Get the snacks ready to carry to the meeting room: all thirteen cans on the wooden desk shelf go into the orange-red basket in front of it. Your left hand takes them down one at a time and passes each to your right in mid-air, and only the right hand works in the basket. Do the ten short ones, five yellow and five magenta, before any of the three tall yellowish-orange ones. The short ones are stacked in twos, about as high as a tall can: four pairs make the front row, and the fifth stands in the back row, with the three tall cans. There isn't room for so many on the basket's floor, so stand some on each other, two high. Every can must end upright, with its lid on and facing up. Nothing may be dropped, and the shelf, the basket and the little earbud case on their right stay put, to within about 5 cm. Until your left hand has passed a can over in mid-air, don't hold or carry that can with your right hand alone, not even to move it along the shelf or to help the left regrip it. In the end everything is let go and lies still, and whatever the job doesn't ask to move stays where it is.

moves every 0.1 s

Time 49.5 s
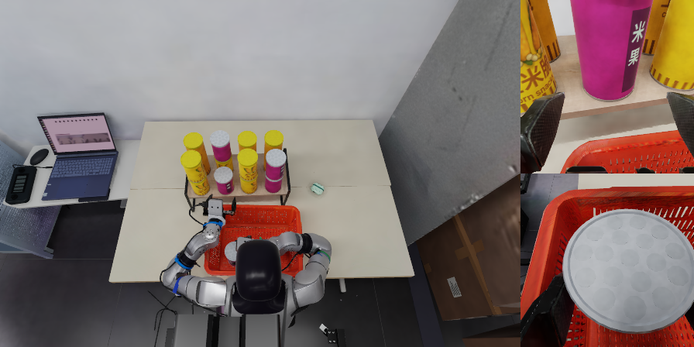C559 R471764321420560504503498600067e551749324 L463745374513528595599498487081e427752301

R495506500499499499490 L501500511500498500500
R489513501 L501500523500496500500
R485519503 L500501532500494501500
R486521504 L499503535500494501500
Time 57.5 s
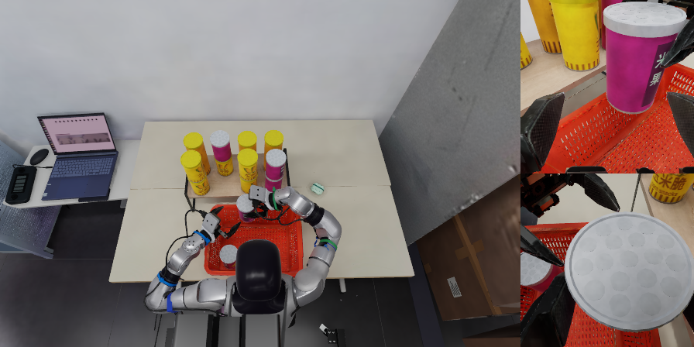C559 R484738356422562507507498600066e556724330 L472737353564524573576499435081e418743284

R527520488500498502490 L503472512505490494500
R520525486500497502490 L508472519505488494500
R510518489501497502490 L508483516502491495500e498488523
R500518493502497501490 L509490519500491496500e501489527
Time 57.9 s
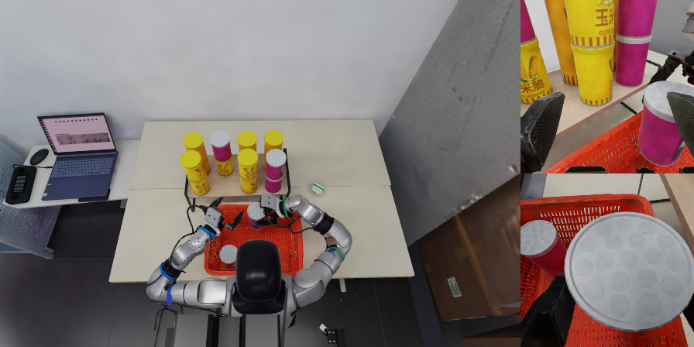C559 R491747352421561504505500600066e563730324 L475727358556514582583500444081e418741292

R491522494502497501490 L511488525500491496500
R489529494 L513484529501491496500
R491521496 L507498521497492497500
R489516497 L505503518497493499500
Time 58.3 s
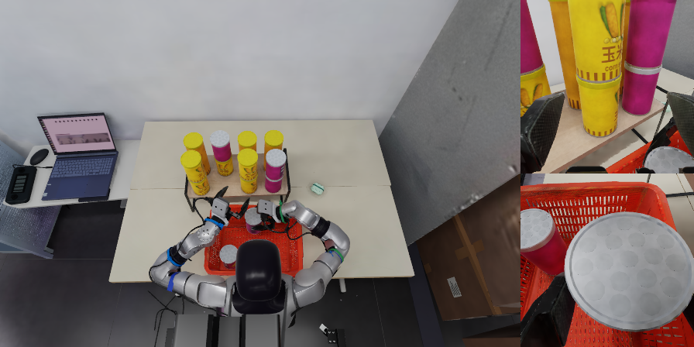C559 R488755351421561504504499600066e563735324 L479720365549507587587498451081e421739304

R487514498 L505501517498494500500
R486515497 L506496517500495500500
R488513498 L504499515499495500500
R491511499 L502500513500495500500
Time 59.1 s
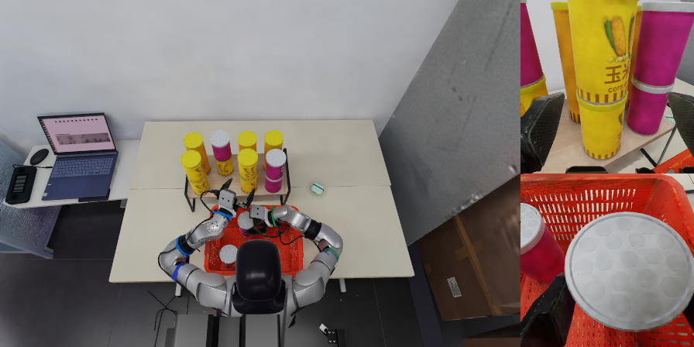C559 R482762350421561503503498600066e558740325 L483717372543506590590497457081e426739313

R494506499 L501497509501497500500
R497503500 L500498507
R498501499 L499499504
L498500503
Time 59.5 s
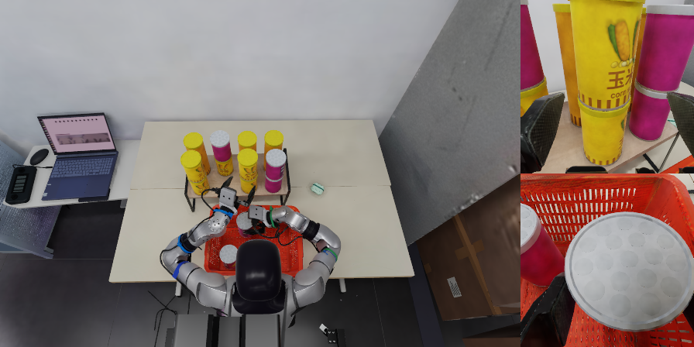C559 R481763350421561504503498600066e557741325 L483717374542505591591496458081e428739315

R499501498 L499499502
R499501498 L499499502
R499501498 L499499502
hold
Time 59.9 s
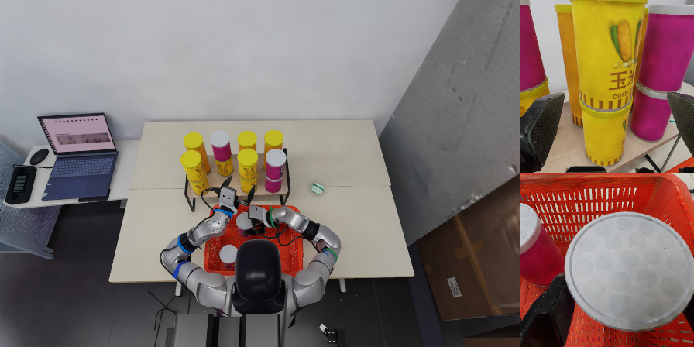C559 R481764350421561504503498600066e557741325 L483717374541505591591497459081e428739315

hold
hold
hold
hold
R496501500 L501500503
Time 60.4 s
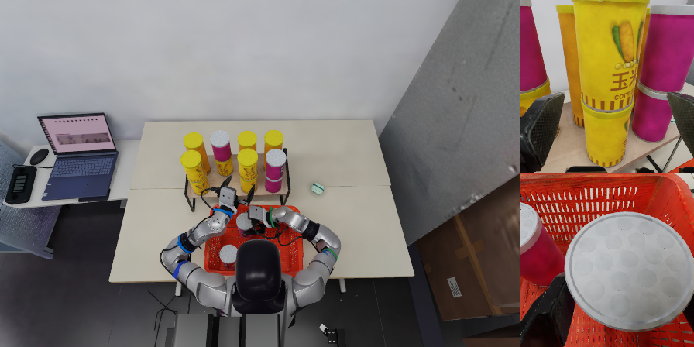C559 R481764350421561504503498600066e557741325 L483717375541505591591497459081e428739315

R492503500 L503500507500499500500
R483507501500500501490 L505500515500497500500
R478510504 L507501522500496500500
R474513504 L508502527499495501500
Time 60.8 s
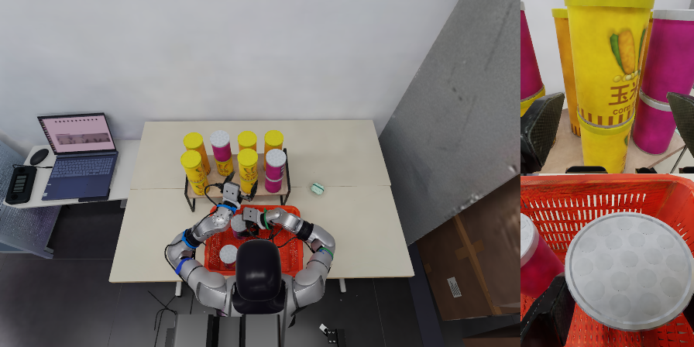C559 R475766349420560502502500600066e553744326 L485716379540504592592497460081e431739319

R475515505 L507503529499494501500
R479515504 L506503526499495501500
R484514505 L505504522500495501500
R490510504 L503501515500497500500
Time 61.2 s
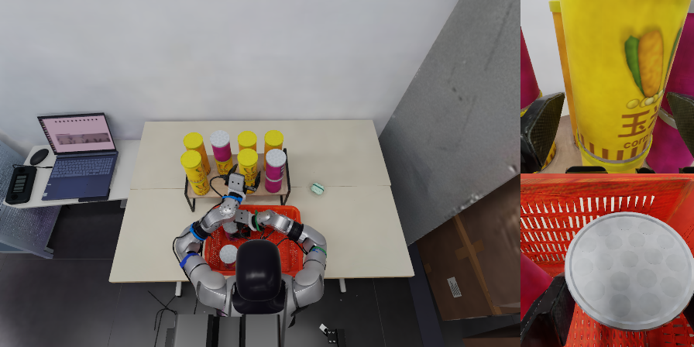C559 R467772349420560503503499600066e546747328 L488717388533506594594497467081e437739324

R493507503 L503499510
R497503502501500500514 L501498505501499500473
R499501502501500500510 L501497502501499500473
R500500501500500500507 L501497500501500500483
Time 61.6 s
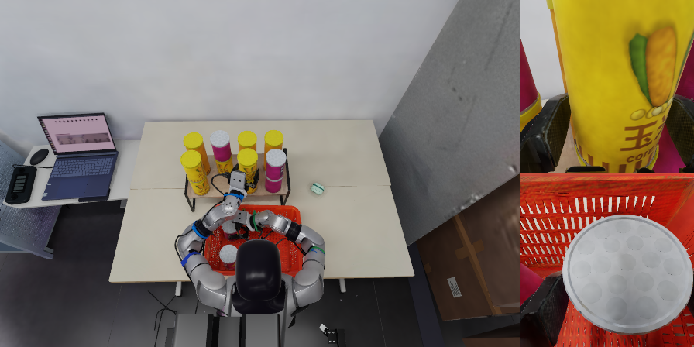C559 R465773350420559503503498600077e545747328 L488718390532506595595498468066e439739325

L501497500501500499489
L501497499501500499489
L501496499501500499489
R505497500 L500493499
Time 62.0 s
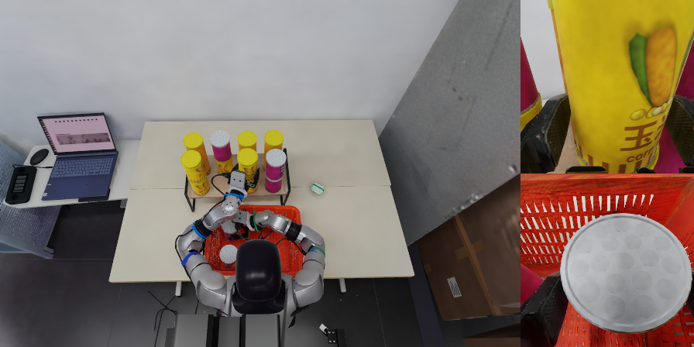C559 R465773350420560504503498600076e545747328 L488718391532506595595498469066e439739325

R509494500 L501489498
R520485499 L497488490500503499490
R527478497 L493490483500504500490
R522481497 L494492484500503500490
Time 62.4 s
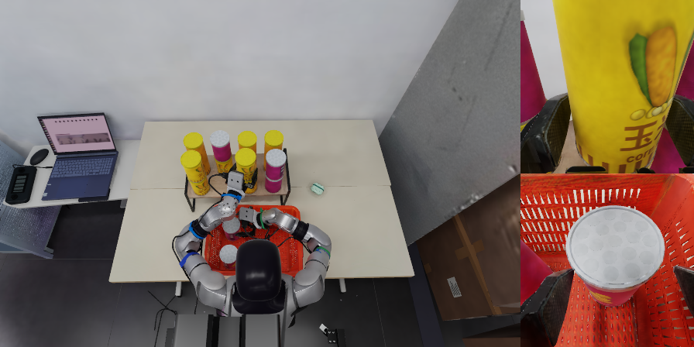C559 R473769351421561505504497600076e551744327 L486714388533505594594499467066e436737324

R520479497 L495496480499505499490
R523476498 L492499476499506499490
R530471501 L489499471500507499490
R527467501 L496501471500508499490
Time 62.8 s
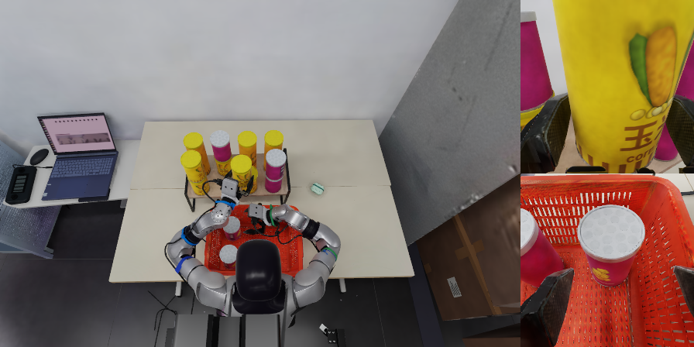C559 R482761351420560504504498600076e558740326 L483714380538505592592498462066e431737319

R525465502 L500504473500509499490
R525464502500500500500 L502506475500510499490
R516476501 L502503483500507499490
R516476502500501501505 L506506484500508499490
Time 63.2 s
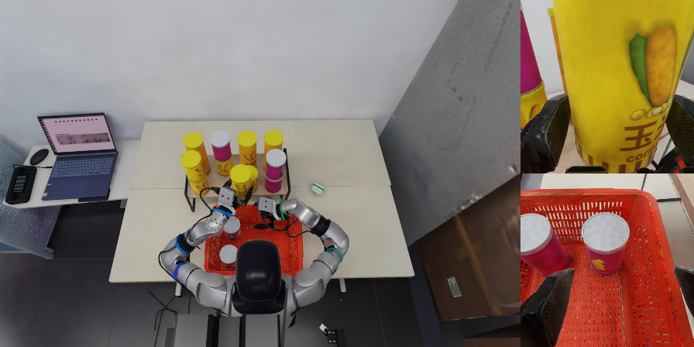C559 R489751352421561505504497600077e563733324 L484716373547506588588498453066e427739314

R519473503499500501505 L511513484500510499490
R526465505 L512520481500512500490
R517476504 L508510488501507500490
R518477504 L511511489501508499490
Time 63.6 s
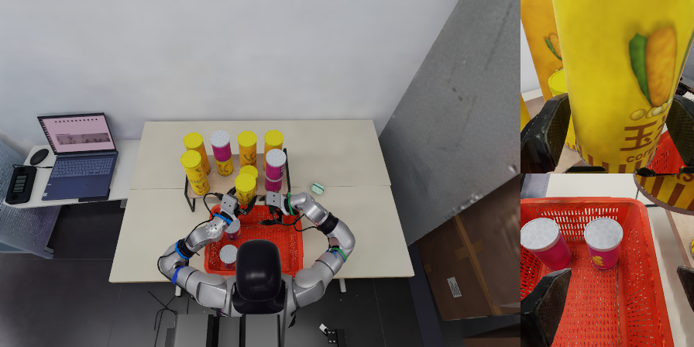C559 R496742353420561504503497600081e566727323 L487721368557506582582497443067e426743310

R521473505 L516518488501510499490
R525468506500503500500 L519524486500512500490
R518477505 L514517490500509501490
R516482504 L512514492500508500490
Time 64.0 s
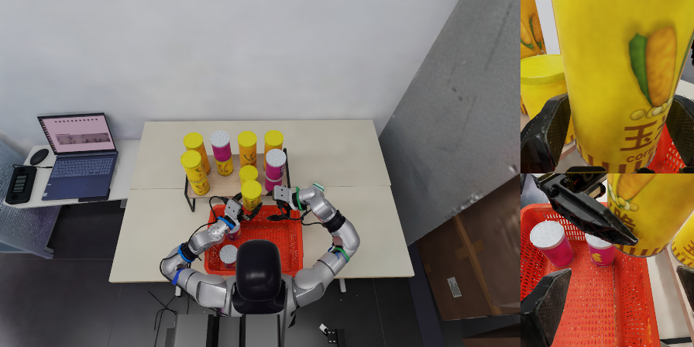C559 R502733354421561504503497600081e567722322 L493727364566506575575498434067e427747308

R515483504 L511515493500507500490
R515482505 L511516495499506500490
R513486505 L509513496500505500490
R511489505 L508511496499505499490
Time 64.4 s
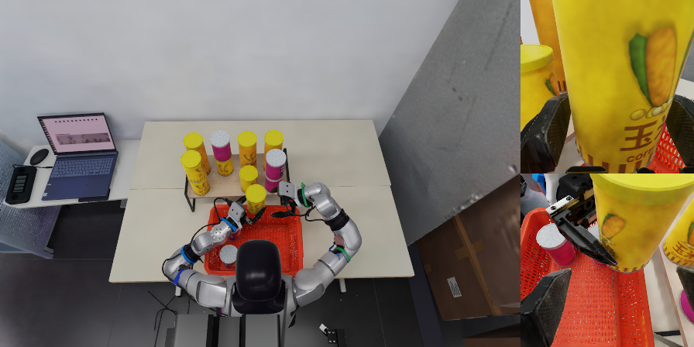C559 R505728355420560504503497600081e568719321 L497732363572506570570498428067e428749308

R510492504 L506510497499504500490
R509492504 L505509497499503500490
R508493503 L505509497499503500490
R508492504 L505508496499503499490
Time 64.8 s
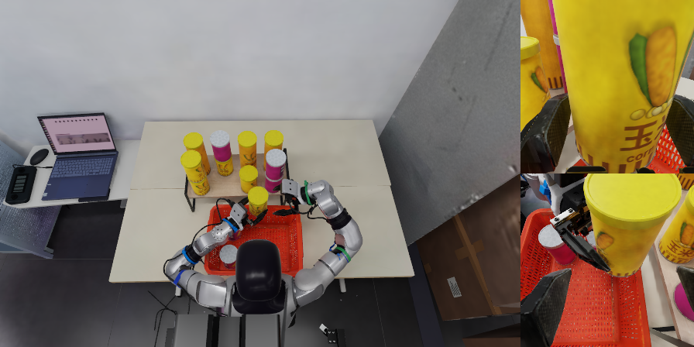C559 R507725355420560504503498600081e568717321 L498734362574506567567498426067e428751307

R508493503 L505508497
R507495503 L503506497
R505497503 L502504498
R503498503 L501502498
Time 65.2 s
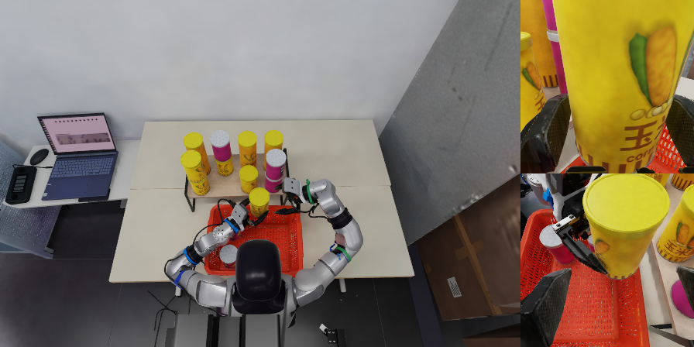C559 R509724355420560504504498600081e568716321 L499735361575506566566498425067e429752307

R503499503 L501502498
R503499502 L501502498
R502499502 L501502498
R502500502 L500501499
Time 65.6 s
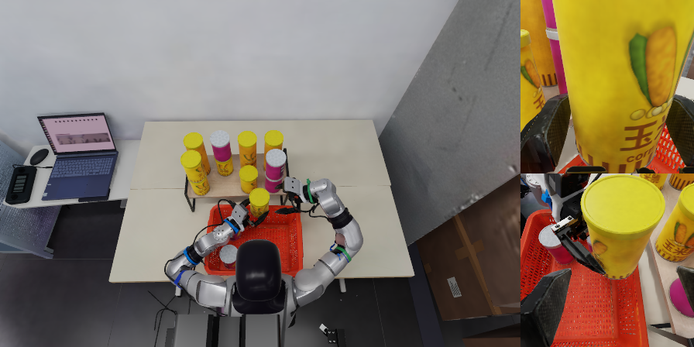C559 R509724356420560505504498600081e568716321 L499736361575506566566497425067e429752307

hold
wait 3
R495501500
R490502500
R478505501
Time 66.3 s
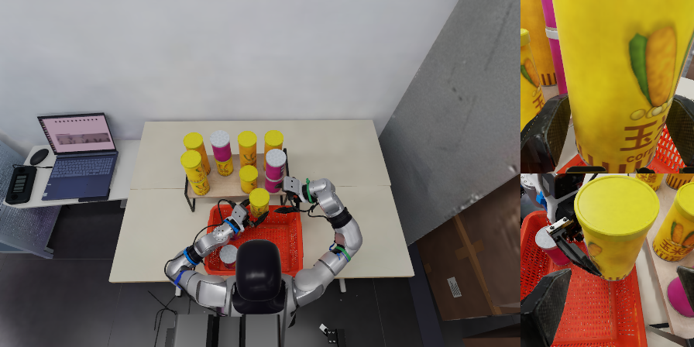C559 R507724357420560506506497600081e567717322 L499736361575506566566497425067e429752307

R468507500
R466508500
R469508500
R478506500
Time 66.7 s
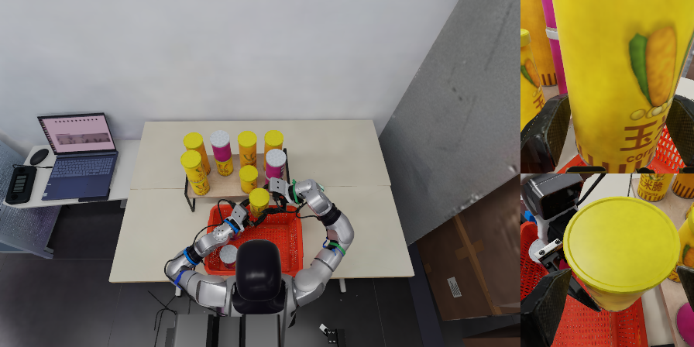C559 R497727357420560506505498600081e562718326 L499736361575506566566497425067e429752307

R484504499
R492502499499500500473
R495500497499500500473
R498499499500500500484
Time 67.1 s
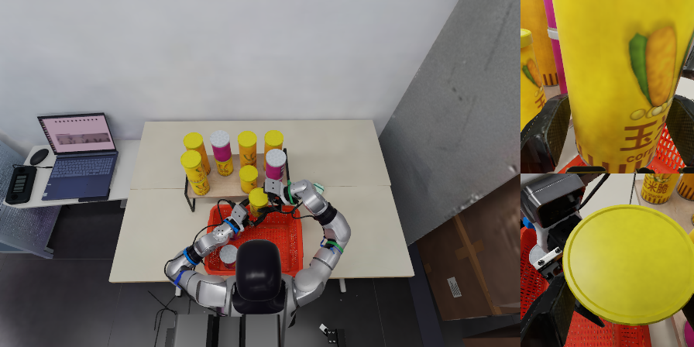C559 R494728357420560505505499600067e560719327 L499736361575506566566497425067e429752307

R499499500501500500488
R499499500501500500488
R499499500501500500488
L501500499500501500516
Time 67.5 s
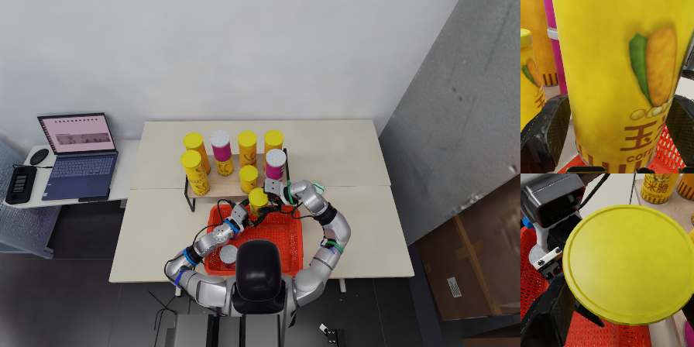C559 R494728357421561505505499600067e560718327 L499736361575506566566497425068e429752306

L500500498500501500516
L497500496500501500513
R499499498 L492500495
R499499498 L483501489
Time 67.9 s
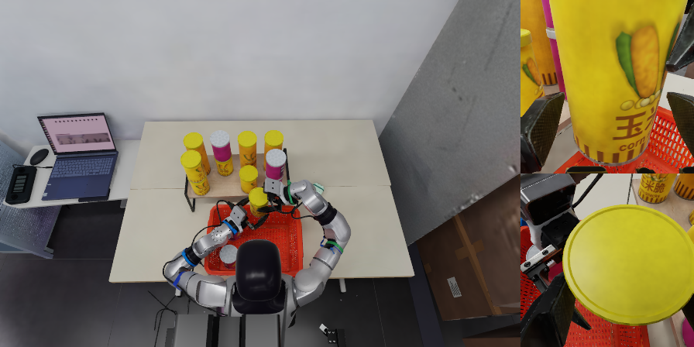C559 R494728357421561506506498600067e560719327 L498736360576506565565497424081e427751304

L477500483
R503503495 L470500482499497501500
R507506492 L467499484500494501500
R514513485 L471500493499491502500
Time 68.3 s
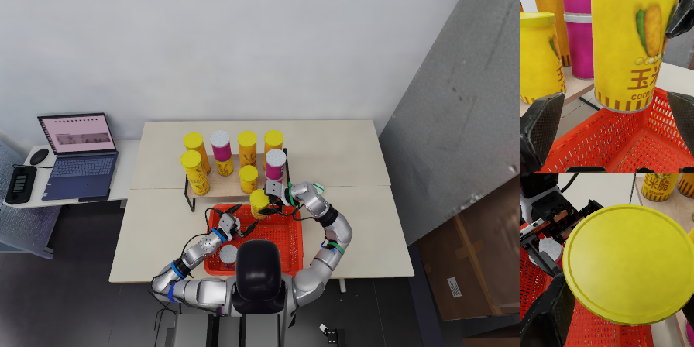C559 R495728356421561506505498600067e561719327 L488738354573510568568497427081e421747293

R517517480 L476499500499490502500
R515523475 L484500506499491502500
R509525472501497501490 L488504507497492502500
R505522475501497501490 L492505507497494502500e497493501
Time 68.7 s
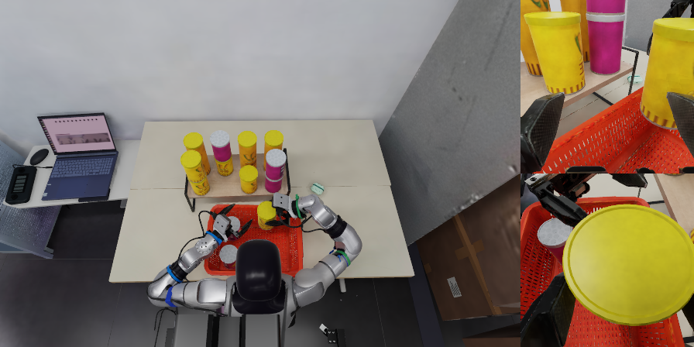C559 R501737349421561505506500600067e569725319 L482738354566511574575498434081e419744289

R498523478 L493508510496493503500
R491527480 L494509514496492503500
R489528481 L494510516495491502500
R483528484 L496514521493489503500
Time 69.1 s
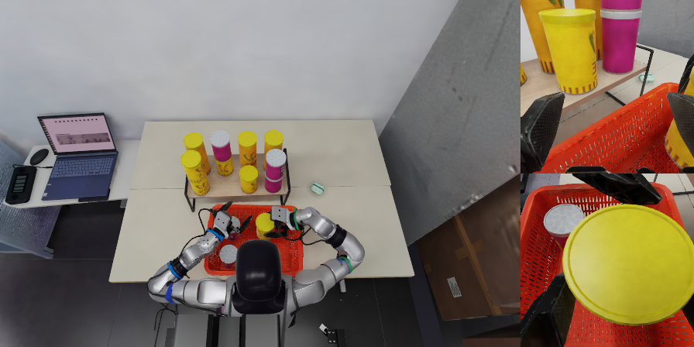C559 R499747341421561505505498600067e572731315 L481738359559515579580499440081e419743293

R478528487 L497516526493488503500
R476529488 L499517527492488504500
R486523492499500499490 L497518519493491504500
R489520495 L498516516494492503500
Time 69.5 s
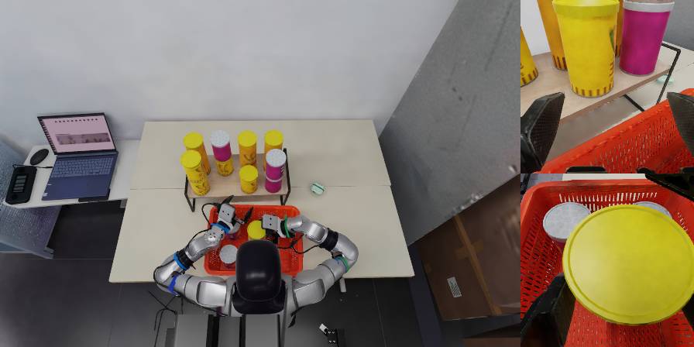C559 R492754337420559504503498600067e569737316 L482740366550520584586498449081e423746301

R489517497 L498513516495493502500
R487517495 L500510517496493502500
R490515496 L498510514496494503500
R492512497 L499510511496495502500
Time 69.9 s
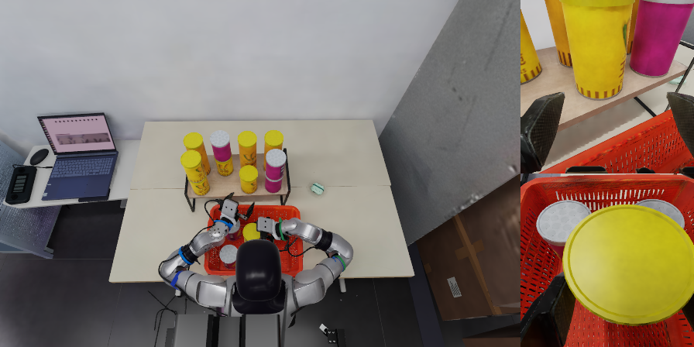C559 R487758337420559504504498600067e566740318 L483742371545523587589498455081e425747306

R493511497 L498508510496496502500
R494510497 L499506509497496502500
R494510497 L498506509497496502500
R494509498 L499506508498496501500
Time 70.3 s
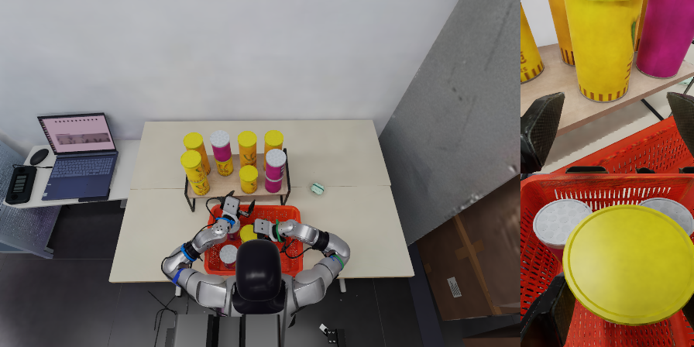C559 R485761336420560504503498600067e565742319 L483743374541525587591498458081e427748309

R495509498 L498506508498496501500
R498507498 L498504505499497501500
R500505499 L498503503
R500504498 L498502502
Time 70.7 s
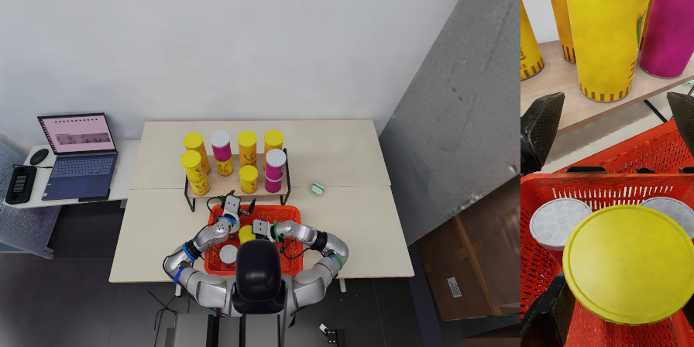C559 R484762336420560504504498600067e564743319 L483744375540527588591497459081e428748310

R500504498 L498502502
R500503498 L498501502
R500503498 L498501501
R500503498 L498501501
R500502498
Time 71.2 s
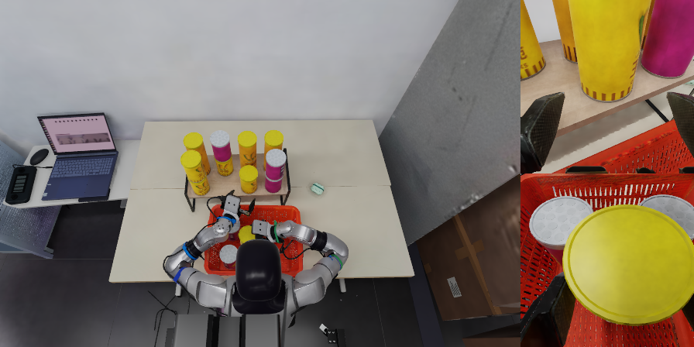C559 R484762336420560504504498600067e563743319 L483745375539527588592498460081e428748310

hold
hold
hold
R498503499 L502500506
R496507500 L503500511500499500500
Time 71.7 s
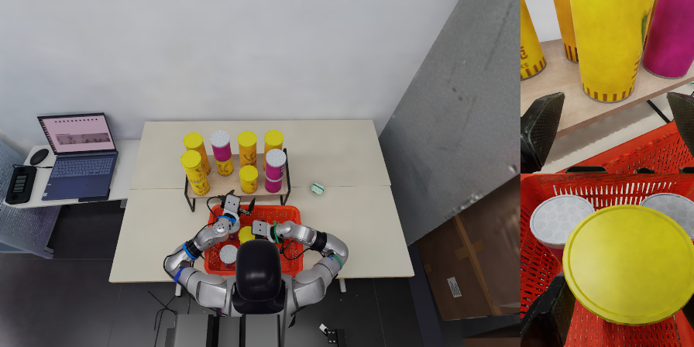C559 R484763335420561504503499600067e563744319 L483745376539527588592497461081e429748311

R491514500 L507500522500496501500
R488520501500500501490 L510501530500495501500
R488521501 L511502533499494501500
R491520502 L507504532499494501500
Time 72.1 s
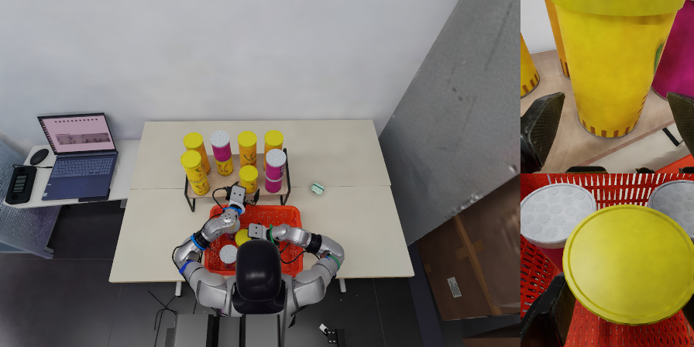C559 R480769335420560503503499600067e561747319 L487744385536527590593497464081e435749317

R494514502 L505503523500495501500
R497510501 L503502516500497501500
R499505501501499500514 L502499508501498500473
R499502500501499500510 L501497504501499500473
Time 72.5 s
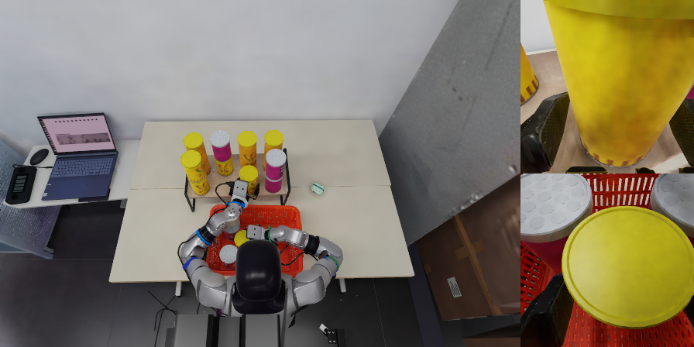C559 R479773335420560504503498600073e560749318 L488746391531529591595498469069e439748321

R499500500500500500507 L501496501502500500483
L501496501501500500488
L501496501501500500488
L501496501501500500488
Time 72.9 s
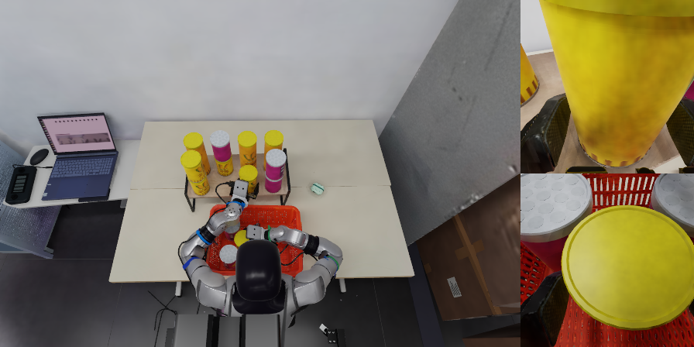C559 R479773335420560504503498600077e560749318 L488746391530529591595498469067e440748321

R504496500 L502493500
R508493500 L501490500
R519485499 L499489494501502499490
R527480498 L497488489500503499490
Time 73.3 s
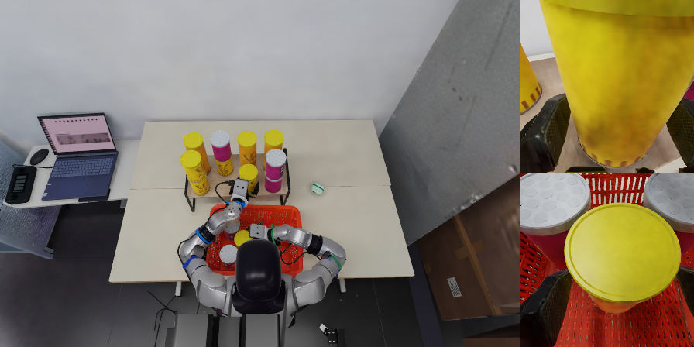C559 R483770336421561505504498600077e563747317 L487743391531528591595499468067e439747321

R532475500 L495490482500505499490
R529471502 L496494477500507499490
R523473503 L497497478500506499490
R520473507 L503496477500507499490
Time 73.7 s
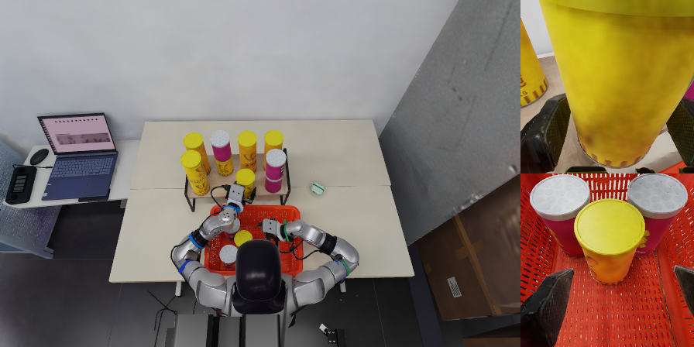C559 R494762337421561504504498600077e571739313 L486741384536528589593499463067e434747317

R520471512 L506496477500509499490
R522469517 L506498476500509500490
R523467520500501501504 L511499476499510500490
R523467520 L516499475499511499490
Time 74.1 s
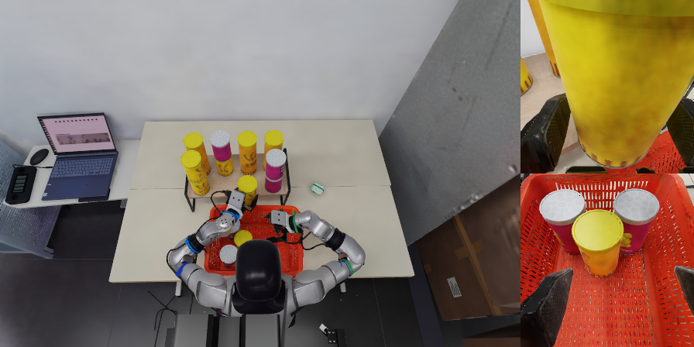C559 R501752341421561503502498600079e573732313 L489741377545528585588499453067e431746315

R523468521 L518501475499512499490
R523468521 L520502477499512500490
R523468522500503500500 L522502478499512500490
R523471522501503500500 L523503480499511500490
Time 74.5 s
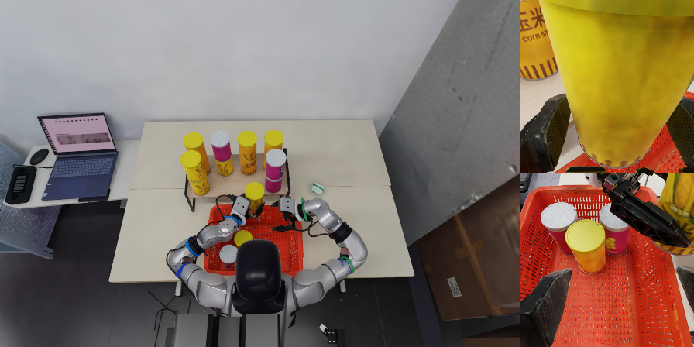C559 R507740348420560503502498600080e573726314 L495741369556528578581499442067e431747314

R517481516500503500500 L517503485499508500490
R516486513 L515502488499507500490
R514486512 L513502490499506500490
R514485512 L514502490499506500490
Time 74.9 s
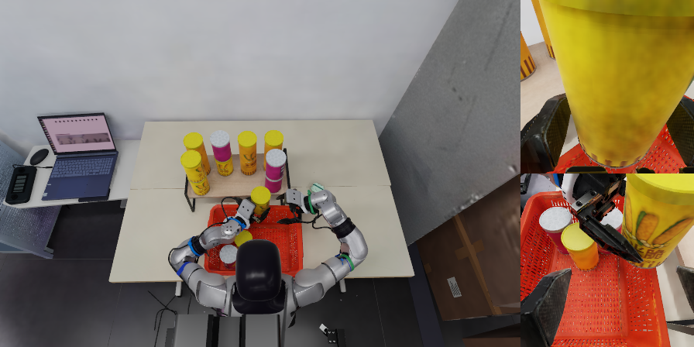C559 R511735352420560503503498600080e572723315 L501741366562528573577499436067e432747316

R512488511 L512502491499505500490
R510491509 L510502492499504500490
R508492508 L508502494499503500490
R507492507 L507502495499503500490
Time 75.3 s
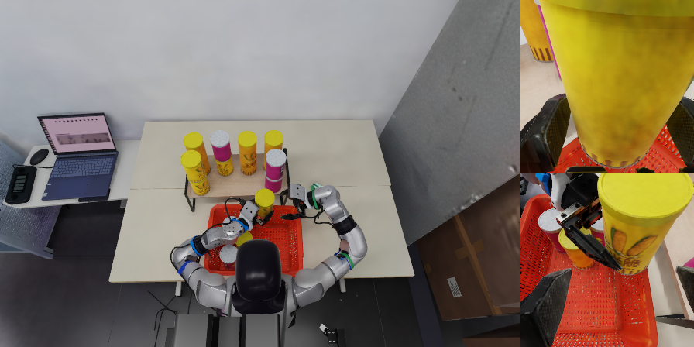C559 R514731354420560504503498600080e572721316 L504741364565528570573499432067e434747317

R507493506 L506502495499503500490
R507493506 L506502495499503500490
R506493506 L506502495499503500490
R505495505 L505501496
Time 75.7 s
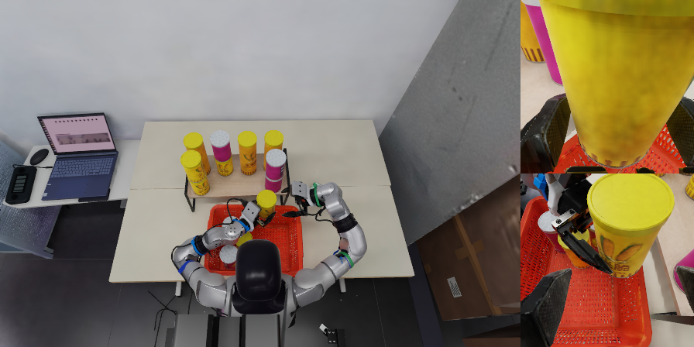C559 R515730355420560504503498600080e571720317 L506741363567528569572498431067e434748317

R503498504 L503501497
R503499503 L502501498
R502499502e501495498 L501501498
R502498502 L501501498
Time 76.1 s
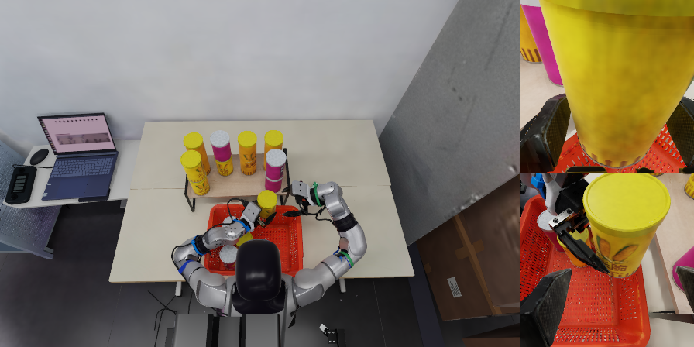C559 R516729356421561504503498600080e571720317 L506741362568528568571498430067e434748317

R502498502
R501499502
hold
hold
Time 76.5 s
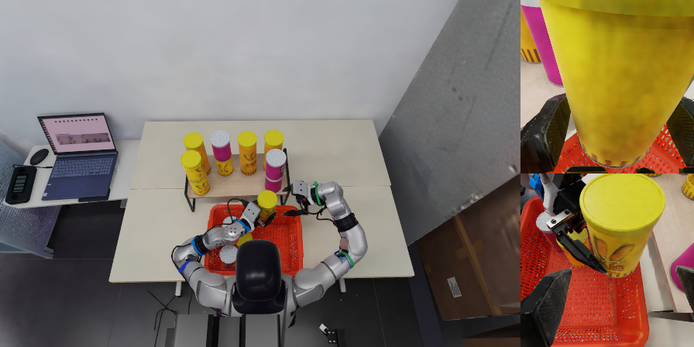C559 R516729356420560504504498600080e571719317 L506741362568528568571499430067e434748317

hold
R495500500
R490501501
R478504501
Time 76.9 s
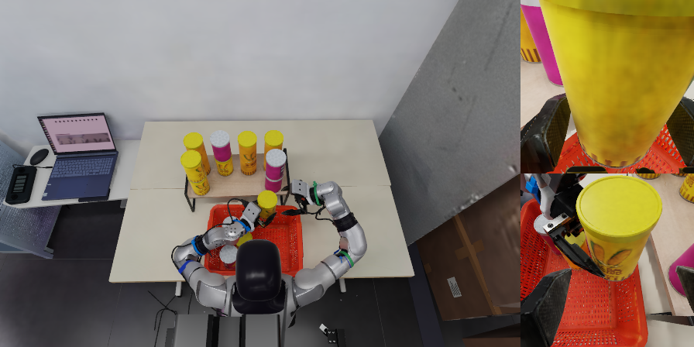C559 R514729357420560505505498600080e570719318 L506741362568528568571498430067e434748317

R469507501500500500500
R467508501
R470508501
R479506501500501500500
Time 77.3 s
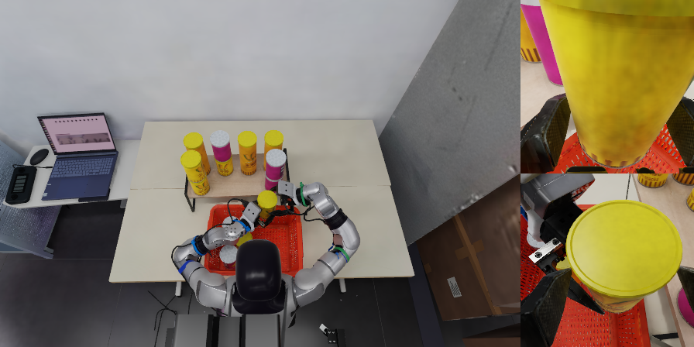C559 R503731357420559505505497600080e567721322 L506741362568528568571498430067e434748317

R486504500
R493502500501500500474
R496501499500500500474
R498500499501500500484
